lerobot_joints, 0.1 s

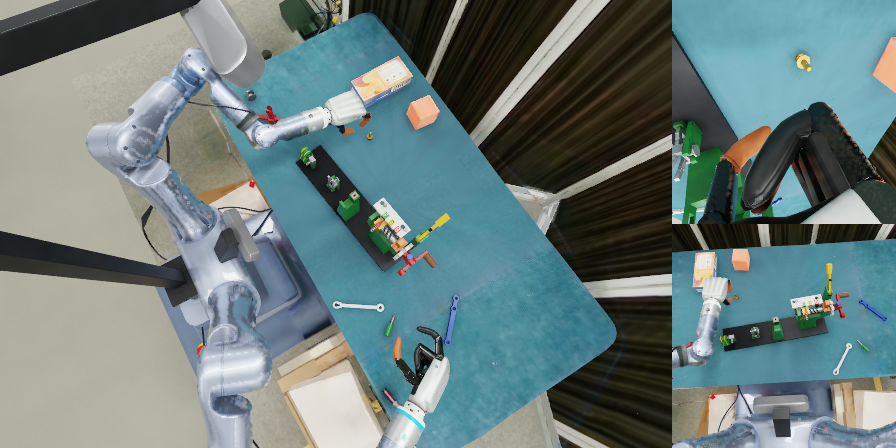R joints -28 -78 102 -91 146 50 -201, 302 -358 301, 10 100 0, 100 -10 0, 41, tips -39 90 119, -59 124 141, -43 77 79, -57 76 66, -73 78 56. L joints -45 -88 -31 -96 26 64 67, 512 198 133, 24 -40 -89, 97 -1 26, 23, tips 13 95 118, 35 121 141, 30 83 80, 44 81 69, 59 84 56. Camera 197 -224 1051, 12 20 -97, 87 -50 0
{"right_j1.pos": -28.4, "right_j2.pos": -77.9, "right_j3.pos": 101.6, "right_j4.pos": -91.4, "right_j5.pos": 145.9, "right_j6.pos": 49.9, "right_j7.pos": -200.9, "right_grip.pos": 41, "right_thumb_x.pos": -39.0, "right_thumb_y.pos": 90.2, "right_thumb_z.pos": 119.0, "right_index_x.pos": -58.9, "right_index_y.pos": 124.3, "right_index_z.pos": 141.2, "right_middle_x.pos": -42.6, "right_middle_y.pos": 77.1, "right_middle_z.pos": 78.7, "right_ring_x.pos": -56.9, "right_ring_y.pos": 76.2, "right_ring_z.pos": 66.1, "right_little_x.pos": -72.6, "right_little_y.pos": 78.1, "right_little_z.pos": 56.4, "left_j1.pos": -45.1, "left_j2.pos": -87.6, "left_j3.pos": -31.2, "left_j4.pos": -96.4, "left_j5.pos": 26.4, "left_j6.pos": 64.1, "left_j7.pos": 67.0, "left_grip.pos": 22, "left_thumb_x.pos": 13.0, "left_thumb_y.pos": 94.7, "left_thumb_z.pos": 118.2, "left_index_x.pos": 34.8, "left_index_y.pos": 120.6, "left_index_z.pos": 140.6, "left_middle_x.pos": 30.0, "left_middle_y.pos": 83.4, "left_middle_z.pos": 79.7, "left_ring_x.pos": 44.4, "left_ring_y.pos": 81.4, "left_ring_z.pos": 69.3, "left_little_x.pos": 58.5, "left_little_y.pos": 84.3, "left_little_z.pos": 56.3}

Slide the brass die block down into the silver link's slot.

{"right_j1.pos": -28.4, "right_j2.pos": -77.9, "right_j3.pos": 101.6, "right_j4.pos": -91.4, "right_j5.pos": 145.9, "right_j6.pos": 49.9, "right_j7.pos": -200.9, "right_grip.pos": 42, "right_thumb_x.pos": -38.6, "right_thumb_y.pos": 90.9, "right_thumb_z.pos": 118.1, "right_index_x.pos": -58.9, "right_index_y.pos": 123.5, "right_index_z.pos": 141.1, "right_middle_x.pos": -42.6, "right_middle_y.pos": 77.1, "right_middle_z.pos": 78.7, "right_ring_x.pos": -56.9, "right_ring_y.pos": 76.2, "right_ring_z.pos": 66.1, "right_little_x.pos": -72.5, "right_little_y.pos": 78.1, "right_little_z.pos": 56.4, "left_j1.pos": -46.1, "left_j2.pos": -87.8, "left_j3.pos": -34.7, "left_j4.pos": -90.2, "left_j5.pos": 18.8, "left_j6.pos": 57.7, "left_j7.pos": 63.6, "left_grip.pos": 20, "left_thumb_x.pos": 13.2, "left_thumb_y.pos": 94.3, "left_thumb_z.pos": 118.8, "left_index_x.pos": 34.8, "left_index_y.pos": 121.4, "left_index_z.pos": 140.8, "left_middle_x.pos": 30.0, "left_middle_y.pos": 83.5, "left_middle_z.pos": 79.7, "left_ring_x.pos": 44.4, "left_ring_y.pos": 81.4, "left_ring_z.pos": 69.2, "left_little_x.pos": 58.5, "left_little_y.pos": 84.3, "left_little_z.pos": 56.3}
